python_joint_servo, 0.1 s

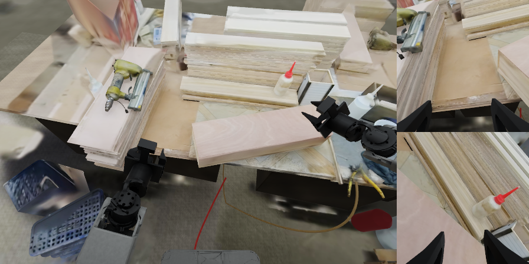R joints -48 -81 78 116 -40 -6 -10, 571 -304 253, 83 40 -39, 56 -63 54, 40. L joints -30 17 -4 -135 0 37 -1, 436 207 214, 91 -9 -40, -19 -96 -22, 61. Torso joints -343. Base. Camera 157 60 759, 54 1 -84, 1 -100 0
right.servo_j([-0.837, -1.419, 1.366, 2.018, -0.690, -0.101, -0.172])
right.gripper.move(0.040)
left.servo_j([-0.516, 0.299, -0.078, -2.350, -0.001, 0.651, -0.025])
left.gripper.move(0.061)
torso.move(-0.343)
base.move(0.000, 0.000, 0.000)

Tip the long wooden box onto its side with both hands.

right.servo_j([-0.850, -1.432, 1.381, 1.866, -0.490, 0.064, 0.016])
right.gripper.move(0.026)
left.servo_j([-0.475, 0.404, -0.151, -2.324, -0.084, 0.651, 0.013])
left.gripper.move(0.039)
